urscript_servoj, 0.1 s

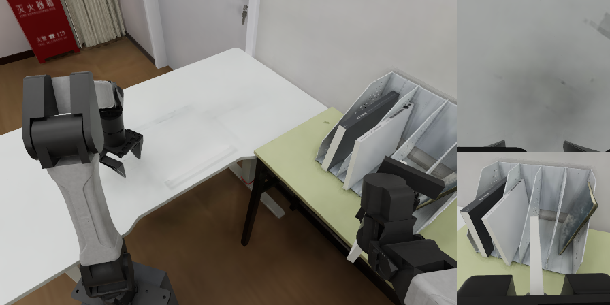R joints 24 51 29 -10 41 21, 279 -233 182, 86 -33 -39, -35 -93 2, 13. L joints 27 114 76 -48 -9 -58, 322 402 49, 0 18 -98, 100 -8 -1, 73. Camera -119 -4 716, 64 17 -75, 27 -96 2
servoj([0.4253, 0.8843, 0.5088, -0.1776, 0.7144, 0.3640]) # right
rq_move(210) # right
servoj([0.4651, 1.9844, 1.3328, -0.8310, -0.1586, -1.0141]) # left
rq_move(2) # left

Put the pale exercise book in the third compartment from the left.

servoj([0.4281, 0.8804, 0.5092, -0.1293, 0.7273, 0.3648]) # right
rq_move(255) # right
rq_move(0) # left
